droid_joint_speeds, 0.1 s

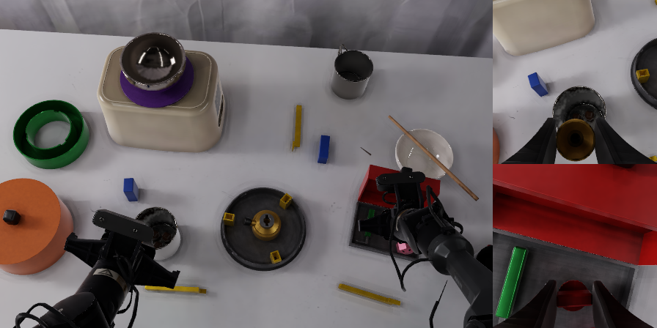R joints 3 101 -49 -17 24 20, 354 -262 37, 36 -8 -93, 6 -99 11, 26. L joints -53 55 -37 43 49 -53, 239 192 213, 72 -4 -69, -24 -95 -19, 27. Camera 5 6 981, 43 3 -90, 7 -100 0

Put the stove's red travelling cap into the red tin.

[0.01, -0.01, -0.01, -0.03, 0.02, 0.02, 0.57, 0.00, 0.00, 0.00, 0.00, 0.00, 0.00, 1.00]
